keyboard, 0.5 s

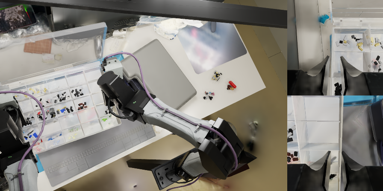R 129 888 226, -21 82 54, 93 1 36, 20. L -182 883 151, -29 56 78, 94 -1 35, 20. Camera 936, 28 93 23, 96 -28 0

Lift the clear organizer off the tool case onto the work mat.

R> a1 r42 s1 z7 L> d2 r42 s2 z6
